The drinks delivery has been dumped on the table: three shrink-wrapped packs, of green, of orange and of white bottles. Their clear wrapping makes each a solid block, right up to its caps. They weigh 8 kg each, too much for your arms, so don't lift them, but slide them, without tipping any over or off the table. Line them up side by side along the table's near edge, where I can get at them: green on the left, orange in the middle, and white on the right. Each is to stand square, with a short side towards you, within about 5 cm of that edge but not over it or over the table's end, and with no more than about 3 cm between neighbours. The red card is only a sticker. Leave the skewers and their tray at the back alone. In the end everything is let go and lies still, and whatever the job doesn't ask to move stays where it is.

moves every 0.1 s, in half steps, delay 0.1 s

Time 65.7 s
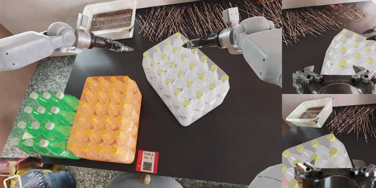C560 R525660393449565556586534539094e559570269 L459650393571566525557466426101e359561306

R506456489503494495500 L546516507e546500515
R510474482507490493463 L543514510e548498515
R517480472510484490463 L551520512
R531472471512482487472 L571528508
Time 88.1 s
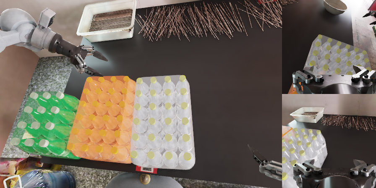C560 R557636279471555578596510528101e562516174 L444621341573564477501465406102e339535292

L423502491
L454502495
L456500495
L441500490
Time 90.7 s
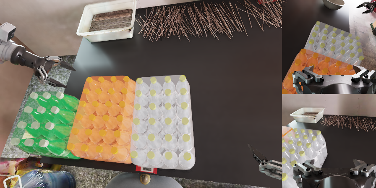C560 R557636280471555578596510528101e561518171 L411621335573564477501465406102e323536276

hold
hold
hold
hold
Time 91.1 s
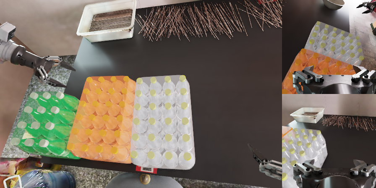C560 R557636279471555578596510528101e561518171 L411621335573564477501465406102e323536276

hold
hold
hold
hold
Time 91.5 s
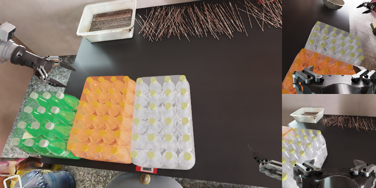C560 R557636279471555578596510528101e561518171 L411621335573564477501466406102e323536276

hold
hold
hold
hold
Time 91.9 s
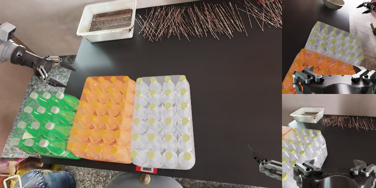C560 R557636279471555578596510528101e561518171 L411621335573564477501466406102e323536276

done
